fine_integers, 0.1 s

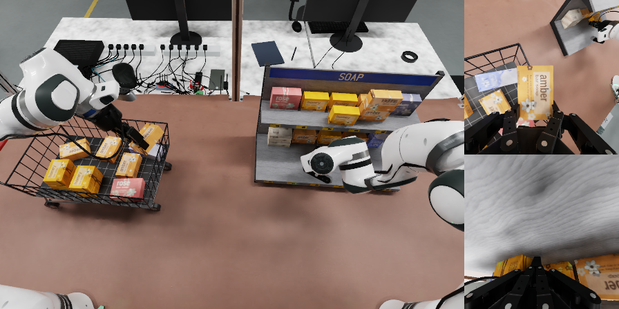R 618 -399 60, 58 -38 -72, 53 85 -2, 0. L 471 314 314, -5 -43 -90, -49 -77 40, 58. Camera -6 10 1011, 54 1 -84, 2 -100 0
61780,-39927,5992,6560,23007,-2860,0,47061,31382,31373,26046,-7036,897,5794

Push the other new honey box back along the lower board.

60533,-40806,6788,6842,22900,-2805,33,47053,31383,31368,26042,-7045,892,1786
